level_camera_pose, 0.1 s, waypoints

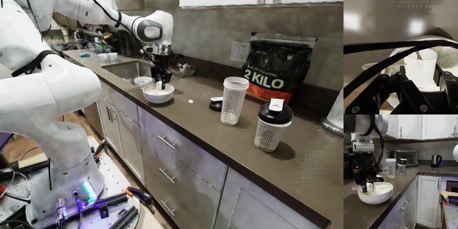R -62 338 884, -9 100 -1, 72 5 -69, 45. Camera 408, 0 50 86, 100 0 0
R484584471491600499572505431045

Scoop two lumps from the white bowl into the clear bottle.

R488586470495600495589502454005
